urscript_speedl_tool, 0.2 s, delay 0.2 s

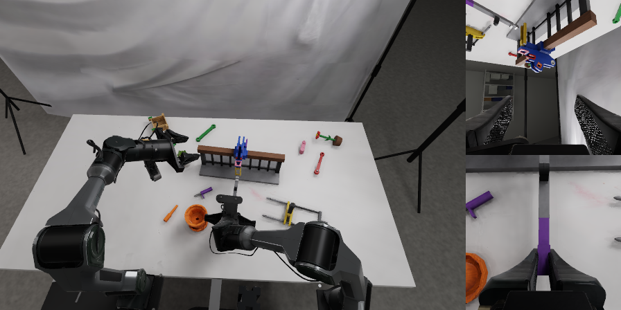R -6 856 343, 7 81 58, 99 1 -14, 12. L -137 640 474, 73 51 44, -51 -1 86, 74. Camera 910, 0 82 57, 100 0 0

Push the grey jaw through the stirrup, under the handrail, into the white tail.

speedl(in_tool([0.000, 0.000, 0.000, 0.00, 0.00, 0.00]), a=5) # right
rq_move(255) # right
speedl(in_tool([0.000, 0.000, 0.000, 0.00, 0.00, 0.00]), a=5) # left
rq_move(66) # left
